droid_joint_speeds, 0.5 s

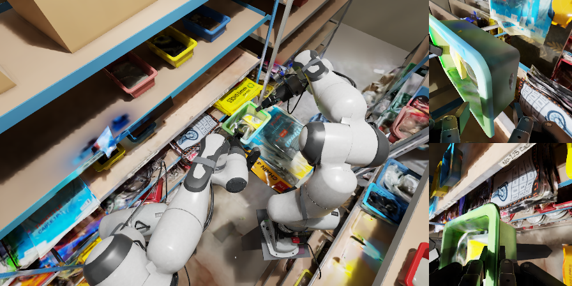R joints -11 8 -3 -114 46 92 -63, 510 -234 337, -15 78 -61, 47 -49 -73, 17. L joints 9 -39 -63 -151 46 167 16, 366 -91 335, 83 -10 -54, -45 45 -77, 61. Camera -118 21 1198, 46 -2 -89, -6 -100 -1

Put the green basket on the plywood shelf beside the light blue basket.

[0.00, 0.00, 0.00, 0.00, 0.00, 0.00, 0.00, 1.00, -0.01, 0.01, 0.02, 0.00, 0.02, 0.01, 0.00, 0.77]
